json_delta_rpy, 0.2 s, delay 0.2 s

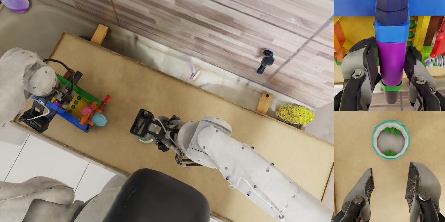R 295 74 185, 0 55 -84, 100 1 1, 39. L 280 391 144, 1 -1 -100, 13 99 0, 29. Camera 189 1 1060, 19 8 -98, 40 -91 0

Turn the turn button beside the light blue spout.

{"left": {"grip": 0.00}}
